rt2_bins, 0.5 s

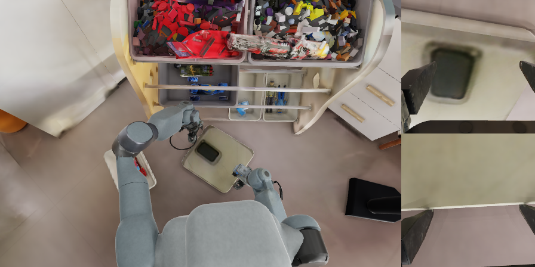R 255 -180 40, 15 15 -98, 74 -67 1, 93. L 493 25 116, -11 -19 -98, 87 -49 0, 88. Camera 102 48 1452, 29 -3 -96, -9 -100 0

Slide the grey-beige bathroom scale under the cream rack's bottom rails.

0 119 127 141 129 127 126 23 128 128 128 128 128 128 36
